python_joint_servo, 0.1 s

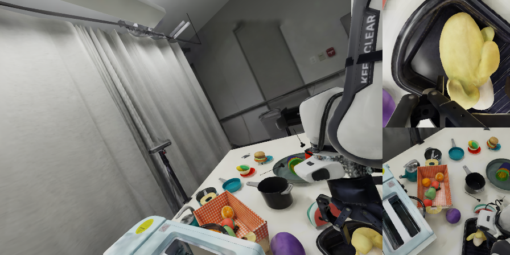R joints 7 -1 5 -162 35 164 -95, 364 70 54, 4 17 -98, -96 30 2, 76. Camera 343 449 469, 66 -75 -6, -69 -58 -44
arm.servo_j([0.117, -0.010, 0.087, -2.830, 0.616, 2.858, -1.651])
arm.gripper.move(0.076)

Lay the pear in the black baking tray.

arm.servo_j([0.064, -0.196, 0.065, -2.854, 0.453, 2.689, -1.540])
